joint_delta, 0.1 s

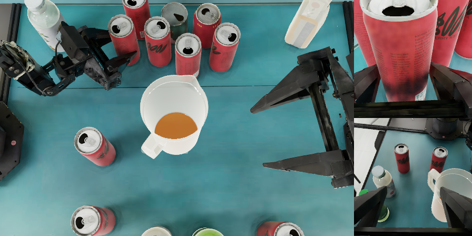R joints 11 -31 21 0 40 1, -65 -98 390, -14 85 -50, 99 16 0, 64. L joints 35 21 61 0 -69 0, 233 134 67, 57 -79 -24, -81 -58 -1, 54. Camera -165 6 807, 28 1 -96, 0 -100 -1

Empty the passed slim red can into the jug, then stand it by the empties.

R500500500500500500501 L500499507499502496489
